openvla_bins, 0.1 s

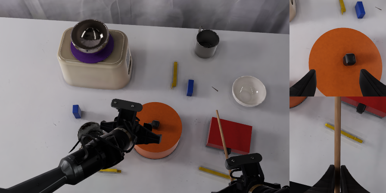R 231 233 783, -11 13 99, 99 -10 12, 6. L -17 79 853, 30 -16 94, 94 20 -26, 53. Camera 981, 0 -44 -90

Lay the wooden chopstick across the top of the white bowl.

133 124 129 129 130 130 0 132 127 132 128 124 128 132
